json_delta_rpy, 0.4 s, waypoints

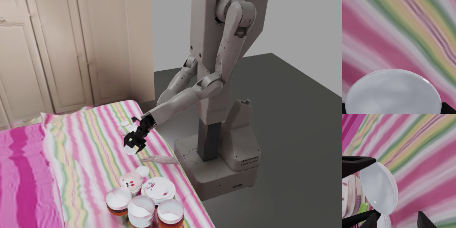R 553 96 114, 78 42 -45, -12 -62 -78, 35. L 607 159 105, 47 -12 -88, 62 -66 42, 78. Base. Camera 892 1557 1315, -30 -77 -56, -93 36 0

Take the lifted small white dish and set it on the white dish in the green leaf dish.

{"right": {"position": {"x": 1.3, "y": 7.7, "z": 1.5}, "rotation": {"roll": 0.1, "pitch": -0.3, "yaw": 0.8}, "grip": 0.40}, "left": {"position": {"x": 1.4, "y": -9.4, "z": 1.2}, "rotation": {"roll": -0.7, "pitch": -1.1, "yaw": -0.4}, "grip": 0.81}}
